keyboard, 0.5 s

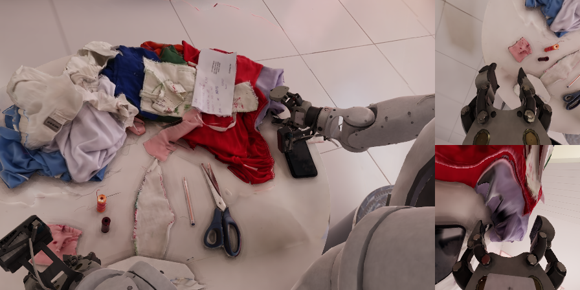R 389 771 664, -72 49 50, -40 -87 28, 100. L -75 655 142, -45 82 34, 61 0 80, 41. Camera 822, 24 81 53, 96 -28 0

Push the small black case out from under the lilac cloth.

R> d4 w3 x1
